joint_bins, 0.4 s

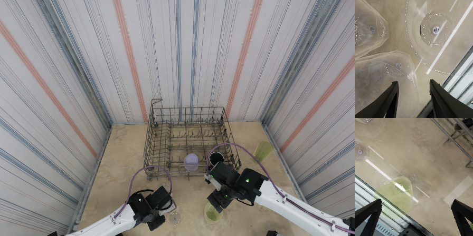R joints 48 75 66 -67 1 7, 180 -113 171, 18 17 -97, 65 -76 -1, 90. L joints -51 64 39 -55 -2 10, 128 158 79, 14 -10 -99, -86 -50 -7, 38. Camera -57 44 898, 70 2 -72, -1 -100 -3

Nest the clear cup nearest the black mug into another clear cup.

129 128 127 129 128 128 255 128 128 128 128 128 128 108
